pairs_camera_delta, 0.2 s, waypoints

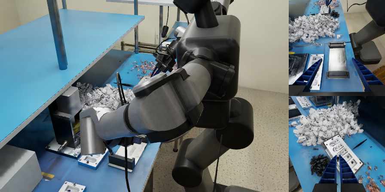R 45 -93 1400, -63 76 11, -55 -55 63, 7. L -69 151 963, 27 19 94, 93 20 -31, 102. Camera 755, 0 -84 -54

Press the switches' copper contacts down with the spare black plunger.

R: position x=+19 y=-3 z=+5 rotation rx=+5.5 ry=+6.7 rz=-8.5 grip=-7 | L: position x=+0 y=+0 z=+0 grip=+1
